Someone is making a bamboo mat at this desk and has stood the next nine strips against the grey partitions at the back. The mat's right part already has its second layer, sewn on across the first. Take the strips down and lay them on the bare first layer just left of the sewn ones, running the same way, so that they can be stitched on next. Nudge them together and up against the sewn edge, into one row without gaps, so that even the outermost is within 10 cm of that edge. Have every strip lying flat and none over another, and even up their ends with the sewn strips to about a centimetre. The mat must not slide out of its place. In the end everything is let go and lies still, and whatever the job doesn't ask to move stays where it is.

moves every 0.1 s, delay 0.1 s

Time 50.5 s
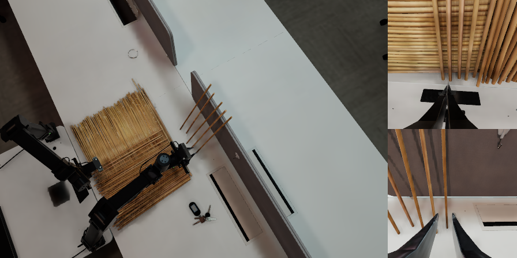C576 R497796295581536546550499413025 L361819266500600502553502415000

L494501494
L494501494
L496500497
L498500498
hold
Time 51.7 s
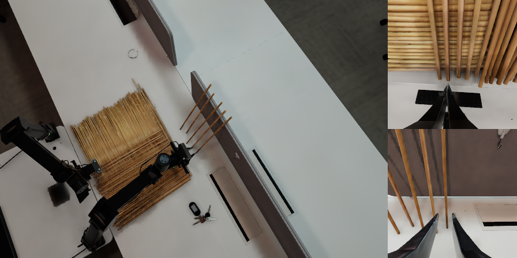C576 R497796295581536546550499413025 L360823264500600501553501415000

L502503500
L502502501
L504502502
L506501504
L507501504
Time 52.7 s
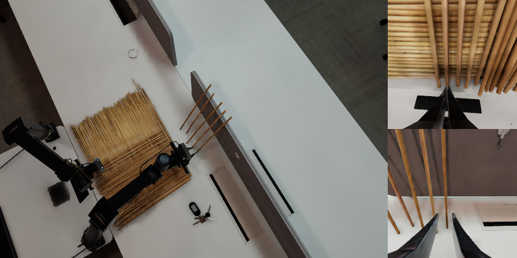C576 R497796295581536546550499413025 L362824266500600501554501416000

hold
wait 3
L498498499
L496495498
L497489499
L498484499
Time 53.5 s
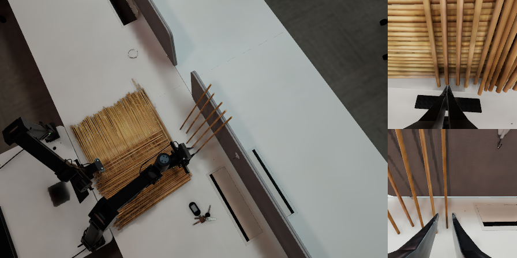C576 R497796295581536546550499413025 L362823266499600502553502415000

L506483506499500500500
L512486512
L521490520500500500514
L526493524500501500512
L526495524500501500509
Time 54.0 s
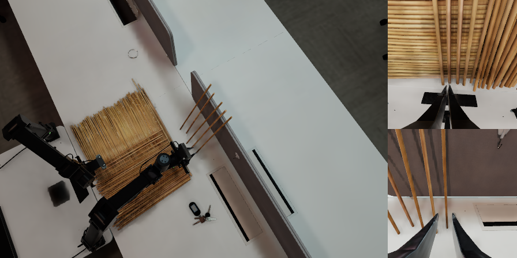C576 R497796295581536546550499413025 L371817273500600500554500416012

L526498524
L527499525
L526499524
L527500524
L527501524
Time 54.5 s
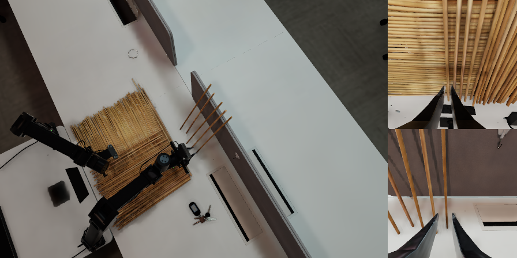C576 R497796295581536546550499413025 L384816284500600500554501416012

L526501523
L526501524
L526502523
L524503522
L515502514
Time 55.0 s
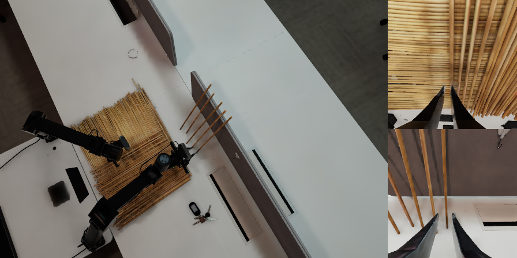C576 R497796295581536546550499413025 L396818296499600500554501416012

L512503511
L511504509
L511505509
L510503508
L508502506
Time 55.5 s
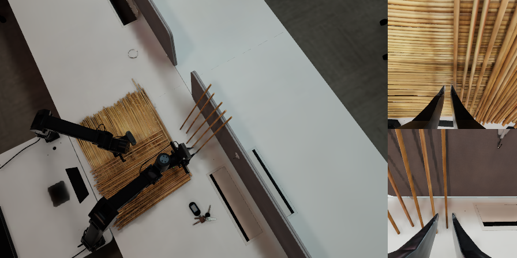C576 R497796295581536546550499413025 L401820300499600500554501416012

L506502505
L505502505
L506502504
L506502505
L504502504
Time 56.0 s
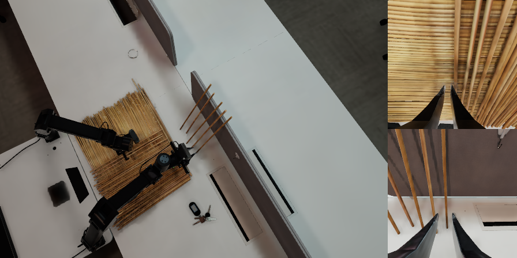C576 R497796295581536546550499413025 L403821302499600500553501415012

L502500502
hold
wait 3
L500502499
L500505500
L500507500
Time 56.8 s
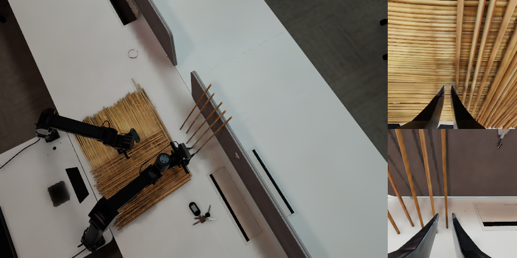C576 R497796295581536546550499413025 L404821303499600500553501415012

L500507500
L501506499
L501505499
L501505500
L501505500
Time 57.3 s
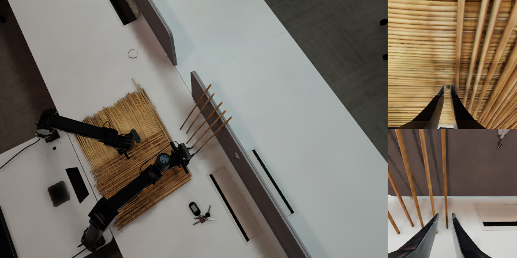C576 R497796295581536546550499413025 L404824303499600500553501415012

L500505500
L500506500
L500500500
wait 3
L501501497
L503500495
L505500492
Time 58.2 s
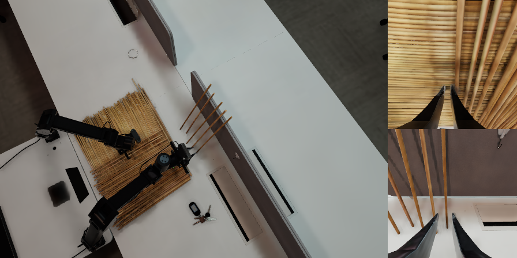C576 R497796295581536546550499413025 L404824302499600500553501415012

L506501489
L506501488
L506500489
L505501489
L504501490
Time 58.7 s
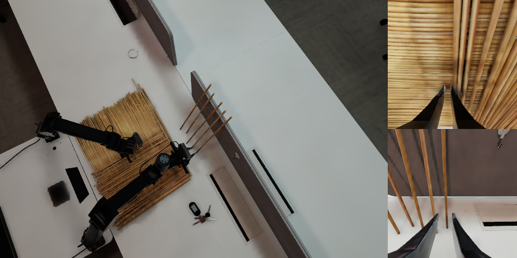C576 R497796295581536546550499413025 L408824298499600500552501415012

L503501492
L503501493
L503501492
L503501493
L502501494
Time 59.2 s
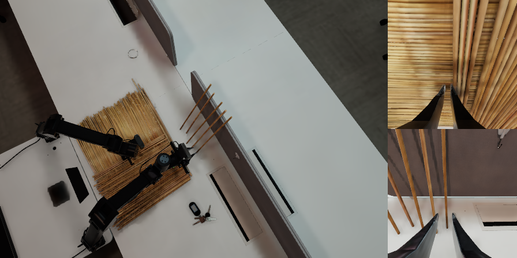C576 R497796295581536546550499413025 L409824295499600501553501415012

L502501494
L502501494
L501501495
L500501497
L500501498
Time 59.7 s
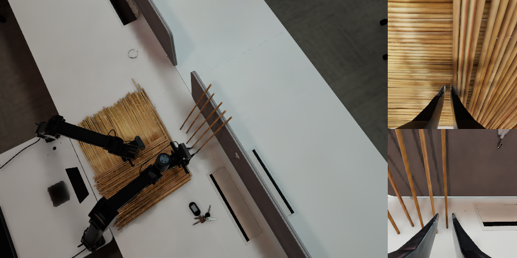C576 R497796295581536546550499413025 L410824294499600501553501415012

L500501498
L500501498
L500501498
hold
hold
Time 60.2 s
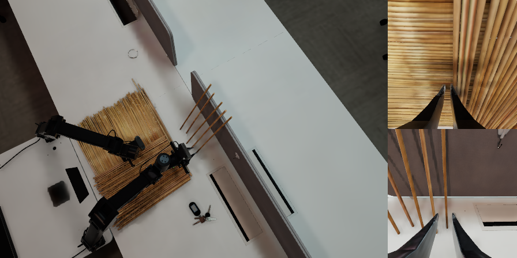C576 R497796295581536546550499413025 L410824294499600501553501415012

hold
R510505506
R520509511
R522513512
R520513511499499502500
R515508509
R510506507
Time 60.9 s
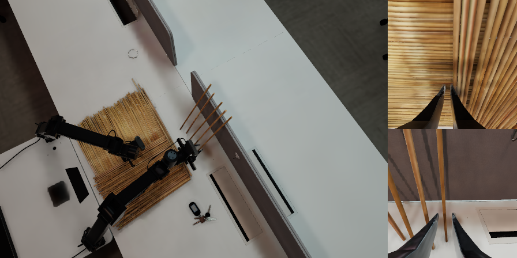C576 R506801300581536545549499413025 L410824294499600501553501415012

R506504505
R503503503
R502502502
hold
R500501501499499500475 L499499502
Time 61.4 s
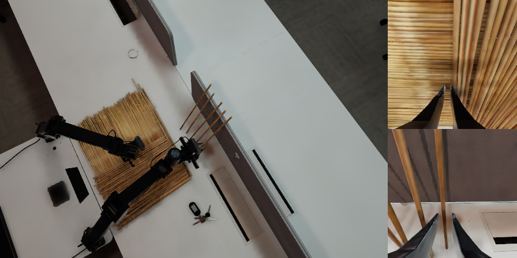C576 R508802302581537546549499413020 L410824294499600501553501415012

R500501500499499500475 L498499504
R498497499500499500487 L497493505
R496493499 L496487507
R489485495 L495481510
R482478491 L497476513
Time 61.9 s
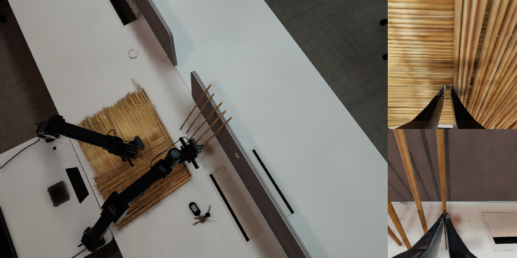C576 R506800300580538546550499413005 L408822294498600499553500415012

R473475489499500502496 L499475518503500497514
R466479490498500504496 L498477523505500495514
R463486488497500506496 L498478527506501493508
R474492491498501505496 L500483522505501494500
R474495491497501507496 L501485523505501494500
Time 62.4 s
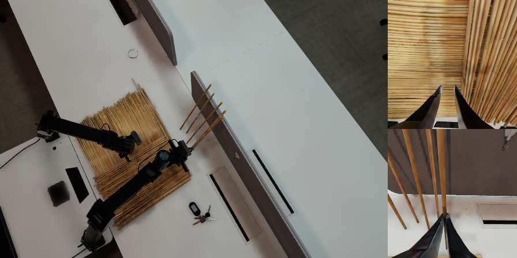C576 R493793296577544546552498414005 L408815300503600502553500415025

R468498489495501509496 L500486526505500494500
R460497489494501511496 L500484529506500493500
R471497492496501508496 L501486523505500494500
R471501492495501509496 L501487524505501494500
R467504491494501510496 L500487527505501493500
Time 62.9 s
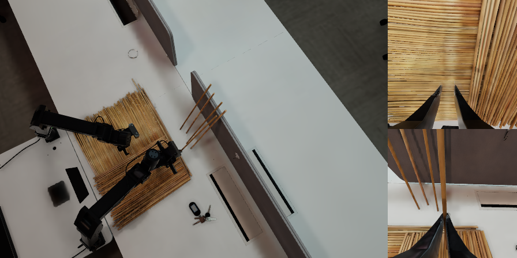C576 R479792292571557542552498415005 L407811308510599505552499415025

R460503490493501511496 L499485530506501492500
R470501493495501508496 L501487525506500494500
R470503492495502508496 L501488524506500494500
R466505492494502509496 L499489527506500494500
R459504492493501511496 L499487530506500493500
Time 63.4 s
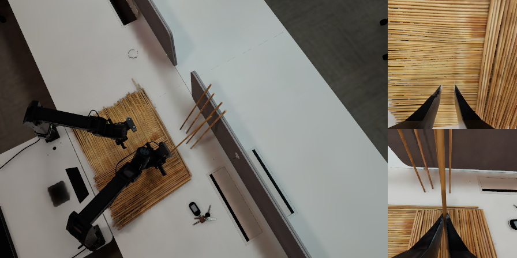C576 R464793290561570536552498415005 L406808317518598509551499414025

R470503493495501508496 L501488525505500494500
R472504493495501508496 L500489524505500494500
R468504494495502509496 L499489527506500494500
R460505494494501511496 L499487531506500493500
R470503494496501508496 L500489526506500494500
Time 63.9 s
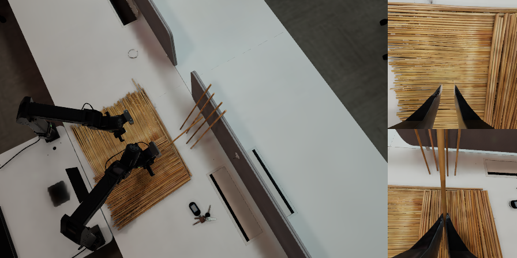C576 R448796288550581529553498415005 L405806327525596513551498414025

R471504494496501508496 L500489524506500494500
R466505495495501509496 L499489526506500494500
R458507496494500511496 L499488531506500493500
R469505496495501508496 L500489526506500494500
R471506495495501508496 L500489524506500494500
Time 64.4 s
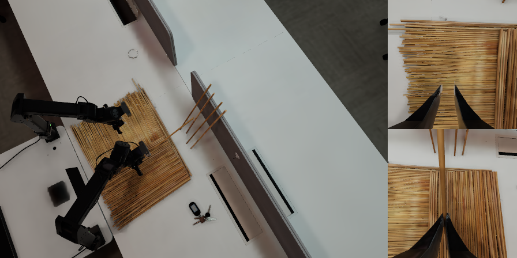C576 R432798286539590522553498415005 L404804337533593518551499414025

R467508495494501509496 L499489526506500493500
R459511495493501511496 L498488531506500493500
R470509495494501508496 L500489524505500494500
R471510495494501508496 L500490522505500494500
R467511495494501509496 L499490525505500494500
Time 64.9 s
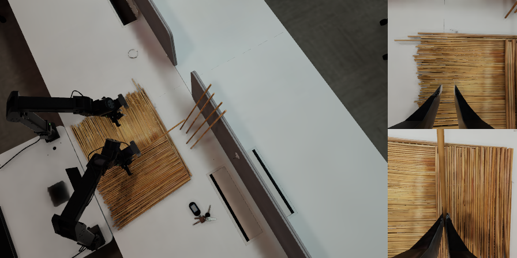C576 R418801285527595515553499415005 L404802346540589522550499413025

R459513495493501511496 L499488530505500493500
R470510495494501508496 L500489523505500494500
R472511494494501508496 L499490522505500494500
R468513494494501509496 L498490525505500493500
R462515495493500510496 L498488529505500493500
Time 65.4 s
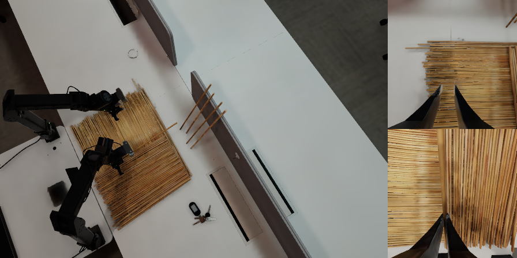C576 R404805285515598509554499416005 L403801355546586525550498413025

R471512495494501508496 L500488523505500494500
R478512493495501506496 L500490519505500495500
R482511493495501505496 L499491517504500495500
R482513493495500505496 L499490517504500495500
R484512493496501504496 L499490515504500496500
